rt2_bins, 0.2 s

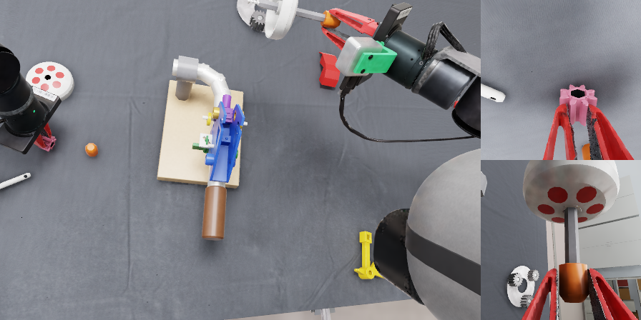R 487 -71 318, 74 61 -30, 44 -8 90, 20. L 423 372 34, -3 -7 -100, 90 -44 0, 12. Camera 153 198 700, 31 -25 -92, -10 -97 24

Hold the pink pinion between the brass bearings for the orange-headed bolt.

0 116 123 102 127 120 130 255 128 128 128 128 128 128 255
